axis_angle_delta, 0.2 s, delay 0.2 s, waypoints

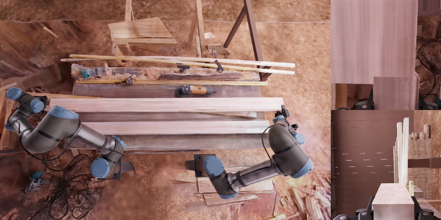R 415 -954 83, 99 -14 -1, -1 2 -100, 47. L 434 830 80, -1 -1 -100, -100 1 1, 49. Camera 9 -29 1357, 30 -3 -95, -2 -100 2

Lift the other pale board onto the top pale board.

right position: 0.1 -0.2 1.2; rotation: -0.87 -0.46 0.20 1.4; gripper: 0.6
left position: 0.0 0.2 0.8; rotation: 0.70 -0.63 -0.33 0.7; gripper: 0.9
